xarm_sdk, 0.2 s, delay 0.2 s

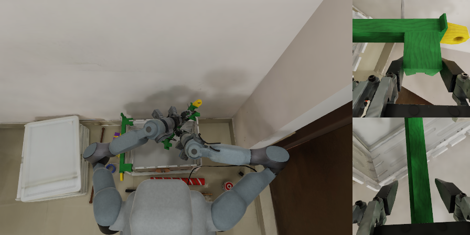R 448 -63 419, 60 22 -77, 22 88 42, 60. L 490 -130 556, 49 -65 -58, 37 -45 81, 46. Camera 65 -25 1568, 37 -1 -93, 0 -100 2
right.set_servo_cartesian([448.3, -62.6, 419.3, 151.4, 28.6, 151.4])
right.set_gripper_position(500)
left.set_servo_cartesian([490.1, -130.3, 555.7, 125.6, 1.0, 38.2])
left.set_gripper_position(385)

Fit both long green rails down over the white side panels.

right.set_servo_cartesian([429.0, -111.7, 414.1, 145.6, 20.3, 140.8])
right.set_gripper_position(507)
left.set_servo_cartesian([490.1, -130.3, 555.7, 125.6, 1.0, 38.3])
left.set_gripper_position(5)
